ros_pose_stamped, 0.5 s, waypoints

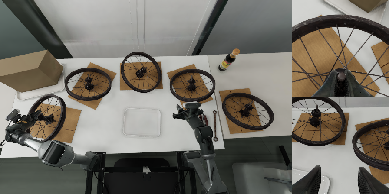R 265 -231 310, 76 21 -62, 15 -98 -15, 45. L 259 629 204, 57 14 -81, 59 -75 29, 9. Camera 0 -10 1193, 34 -2 -94, -3 -100 1
right_pose: {position: {x: 0.2647, y: -0.2311, z: 0.3100}, orientation: {x: -0.898, y: -0.035, z: -0.426, w: 0.102}}
right_gripper: {position: 0.0449}
left_pose: {position: {x: 0.2587, y: 0.6293, z: 0.2036}, orientation: {x: 0.884, y: 0.351, z: 0.307, w: 0.043}}
left_gripper: {position: 0.0093}

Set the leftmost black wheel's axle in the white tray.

right_pose: {position: {x: 0.2646, y: -0.2309, z: 0.3099}, orientation: {x: -0.898, y: -0.034, z: -0.426, w: 0.102}}
right_gripper: {position: 0.0440}
left_pose: {position: {x: 0.2581, y: 0.5059, z: 0.3052}, orientation: {x: 0.893, y: 0.300, z: 0.336, w: -0.005}}
left_gripper: {position: 0.0000}
